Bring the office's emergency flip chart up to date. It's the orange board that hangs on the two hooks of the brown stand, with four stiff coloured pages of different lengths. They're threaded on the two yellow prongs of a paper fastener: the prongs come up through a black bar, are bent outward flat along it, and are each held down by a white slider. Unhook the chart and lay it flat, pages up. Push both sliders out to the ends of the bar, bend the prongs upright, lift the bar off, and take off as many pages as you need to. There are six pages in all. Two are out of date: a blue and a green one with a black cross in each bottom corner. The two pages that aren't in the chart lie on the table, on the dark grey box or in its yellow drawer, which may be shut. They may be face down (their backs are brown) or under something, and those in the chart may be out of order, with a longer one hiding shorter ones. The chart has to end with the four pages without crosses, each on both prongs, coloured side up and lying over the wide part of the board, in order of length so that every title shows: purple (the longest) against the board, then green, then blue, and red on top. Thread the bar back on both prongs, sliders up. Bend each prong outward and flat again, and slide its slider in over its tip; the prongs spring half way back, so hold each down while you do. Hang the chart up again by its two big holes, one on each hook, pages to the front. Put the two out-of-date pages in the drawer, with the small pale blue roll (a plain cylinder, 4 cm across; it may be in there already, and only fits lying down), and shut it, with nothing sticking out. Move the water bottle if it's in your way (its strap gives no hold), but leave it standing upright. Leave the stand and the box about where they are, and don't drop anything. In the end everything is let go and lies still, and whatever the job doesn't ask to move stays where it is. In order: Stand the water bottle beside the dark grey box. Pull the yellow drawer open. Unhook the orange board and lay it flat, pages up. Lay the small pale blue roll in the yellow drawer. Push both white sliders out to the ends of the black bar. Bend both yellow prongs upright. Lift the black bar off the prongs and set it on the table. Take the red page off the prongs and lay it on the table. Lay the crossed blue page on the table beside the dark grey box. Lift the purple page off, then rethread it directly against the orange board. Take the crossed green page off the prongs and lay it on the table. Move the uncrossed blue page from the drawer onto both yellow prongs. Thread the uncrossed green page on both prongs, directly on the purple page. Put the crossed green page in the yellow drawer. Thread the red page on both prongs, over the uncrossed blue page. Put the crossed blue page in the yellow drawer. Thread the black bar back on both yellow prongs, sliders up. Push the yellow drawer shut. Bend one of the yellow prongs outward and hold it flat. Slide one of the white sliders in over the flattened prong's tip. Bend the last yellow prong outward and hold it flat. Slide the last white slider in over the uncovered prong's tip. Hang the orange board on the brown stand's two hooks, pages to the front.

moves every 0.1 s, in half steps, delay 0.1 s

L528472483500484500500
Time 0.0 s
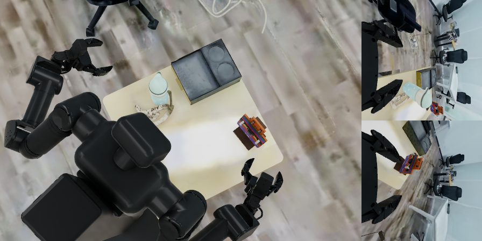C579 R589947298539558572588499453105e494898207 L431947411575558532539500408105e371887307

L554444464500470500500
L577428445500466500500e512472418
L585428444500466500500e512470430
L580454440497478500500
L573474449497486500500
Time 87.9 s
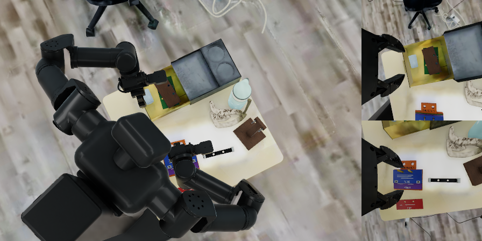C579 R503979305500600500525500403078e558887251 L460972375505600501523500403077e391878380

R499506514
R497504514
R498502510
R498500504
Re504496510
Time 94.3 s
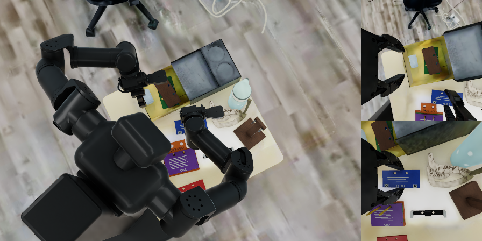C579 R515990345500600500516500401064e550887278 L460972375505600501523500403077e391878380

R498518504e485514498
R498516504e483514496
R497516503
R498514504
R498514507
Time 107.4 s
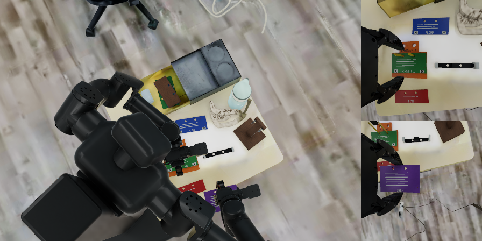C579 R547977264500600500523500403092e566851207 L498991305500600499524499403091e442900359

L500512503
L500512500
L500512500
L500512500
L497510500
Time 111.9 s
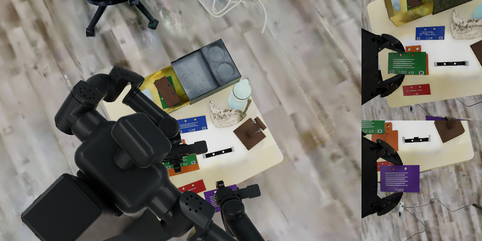C579 R547977264500600500523500403092e566851207 L496978307500600499518499402078e441897365

L447496543501538499490
L444498543503538500490
L446498539503538500490
L450500537500536500490
L452500536500534500490
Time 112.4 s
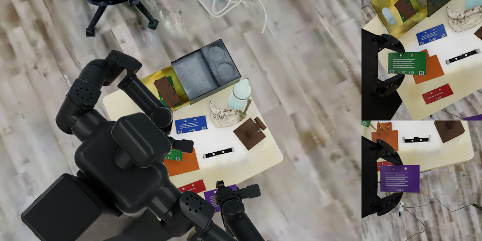C579 R547977264500600500523500403092e566851207 L482977317500600500484500401078e438889377

L452498536501534499490
L449498536500536500490
L449500536500536500490
L452500536501534499490
L449508533500534500490
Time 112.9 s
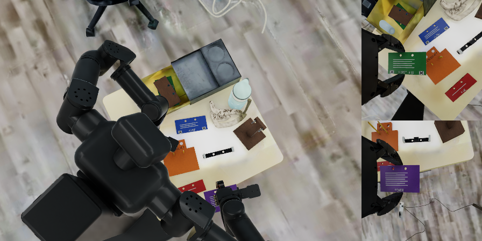C579 R547977264500600500523500403092e566851207 L470978326500600500454500411078e433883384

L449518533500534500490
L449530533501534501490
L448538532501534501490
L458530525500526500490
L461528520500522500490
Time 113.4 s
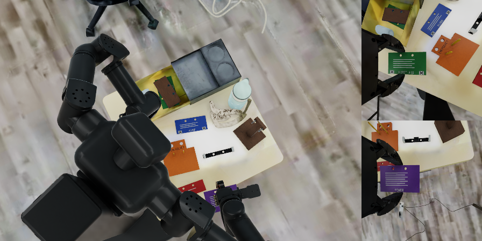C579 R547977264500600500523500403092e566851207 L458985335500600500430500429078e428877388

L464530520500522500490
L462528518500520503490
L474520513500514503490
L486520508500510500490
L491522505500506500490
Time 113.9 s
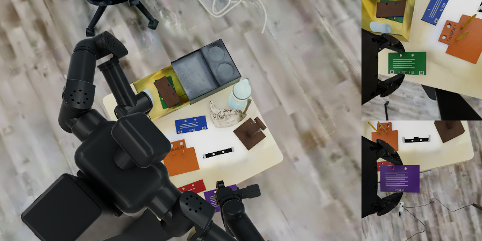C579 R547977264500600500523500403092e566851207 L451992340500600500419500442078e428874390

L490520504
L496516501500504500490
L494514500
L493512498
L494512500499502499490
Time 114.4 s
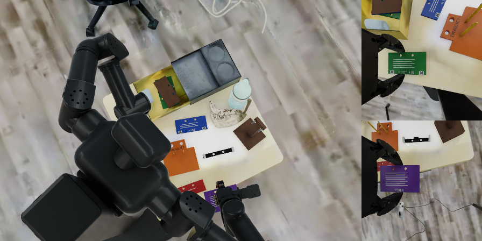C579 R547977264500600500523500403092e566851207 L450996341500600500417500444078e429874390

L494512497
L493510498500502500490
L497508497
L499504496
hold
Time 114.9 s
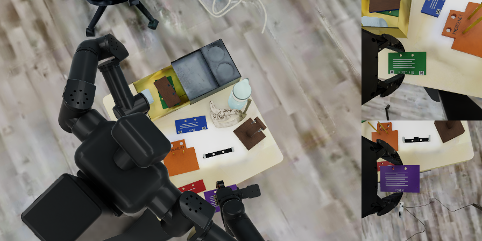C579 R547977264500600500523500403092e566851207 L449998341500600500417500445078e429875390

hold
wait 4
R478502520 L499500499500502500514
R457504542 L499500499500502500508
R444504546 L499500499500500500506
R444504543 L504474504
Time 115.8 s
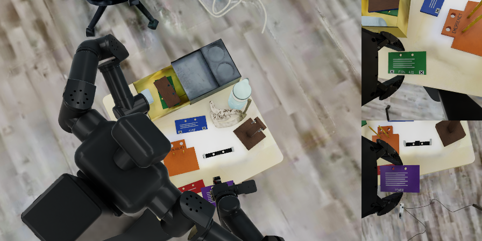C579 R542977269501600500523500403092e567855211 L449998341500600500416500445085e429874390

R444506546 L507446510
R438506551 L514434515
R444504549 L519436523
R447504546e490550539 L524438532
R454504539e487546531 L525446534
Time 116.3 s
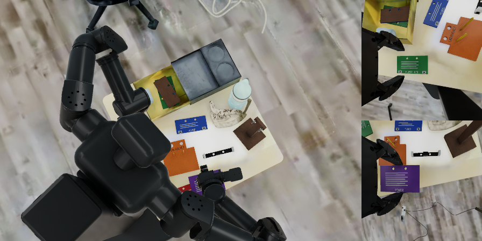C579 R528978282501600500523500403092e568867224 L452983345500600500416500445085e428865395

R456504538 L532464544500502500492e488460516
R457504539 L537476555500502500492e489460515
R454504542 L542480564501500499493
R451504545 L541488565
R448504547 L542496567
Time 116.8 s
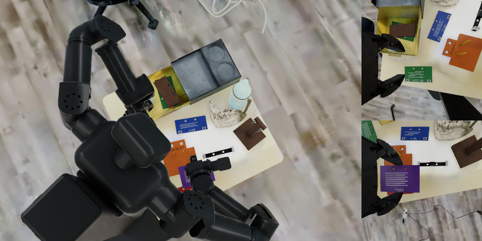C579 R519979291500600500523500403092e565876233 L459978356499600499416499446078e427856398

R447504549 L542498567
R463504531 L528498545
R466504531 L528498548
R462506535 L532500552
R451504545 L544498568
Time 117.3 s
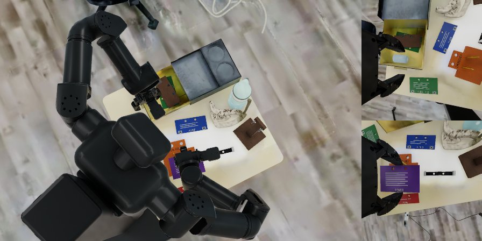C579 R509980300500600500523500403092e561884244 L468977369499600499416499446078e429850400

R468502530 L528500545e499496501
R487500512 L528506545e499504499
L533512548
L539512557
L528508542501502499500
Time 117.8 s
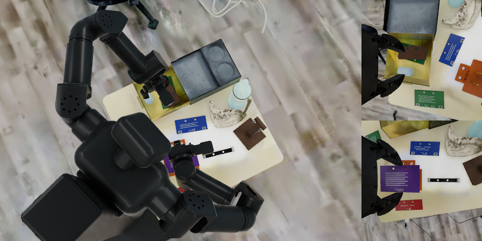C579 R504980305500600500523500403092e558888250 L477979382499600499416499446078e431848400

L519516529
Re506492516 L513524520
Re508490517 L509524516
L508520512
L507516510
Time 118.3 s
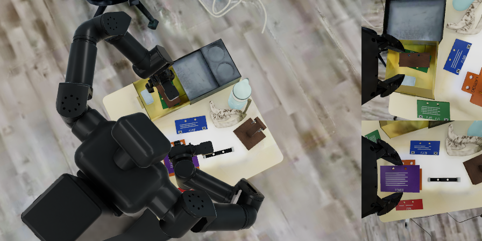C579 R504980305500600500523500403092e558887252 L481984389500600500415500447078e434851399

L505512509
L505510506
L506508503
Re507492513 L504508504
Re506490516 L504508504
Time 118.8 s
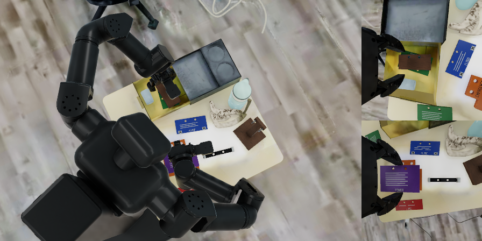C579 R503980305500600500523500403092e559887253 L482986391500600500415500447078e436852398

L504508504
L503504500
hold
hold
hold
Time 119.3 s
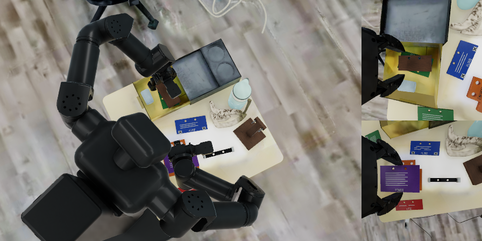C579 R503980305500600500523500403092e559886254 L483987392500600500415500447078e436853398

R500506500
R500512500
R500514497
R499514496
R499516496
R500516497
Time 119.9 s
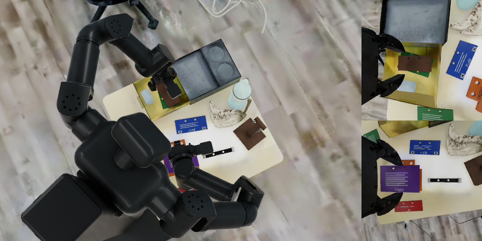C579 R503983305500600500523500403092e559887254 L483987392500600500415500447078e436853398

R500516497
R499516499
R499516499
R499516499
R501516499
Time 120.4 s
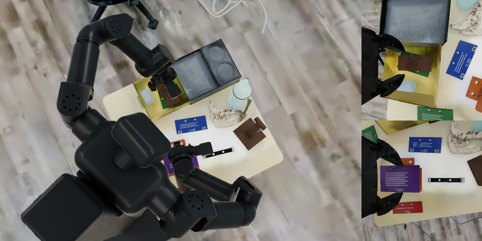C579 R503986305500600500523500403092e558888254 L483987392500600500415500447078e436853398

R501510499
R500510500
R500514500
R500516500
R501516499
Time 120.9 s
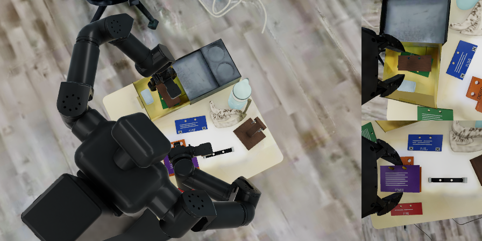C579 R503989305500600500523500403092e557889254 L483987392500600500415500447078e436853398

R499512499
R499512499
R500514500
R501516499
R501516499
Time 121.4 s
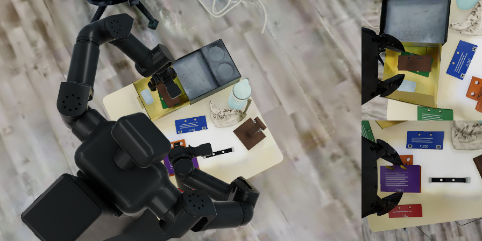C579 R503993305500600500523500403092e556890255 L483987392500600500415500447078e436853398

R499512499
R500512500
R500514500
R500516500
R499516499
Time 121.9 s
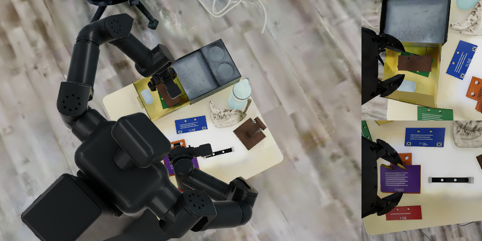C579 R503996305500600500523500403092e554891255 L483987392500600500415500447078e436853398

R499510499
R501504499
R500500500
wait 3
L500506500
L501510499
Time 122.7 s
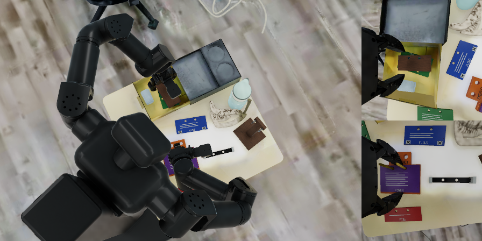C579 R503997305500600500523500403092e554891255 L483987392500600500415500447078e436853398

L501510499
L504510499
L504510499
L503510497
L501512499
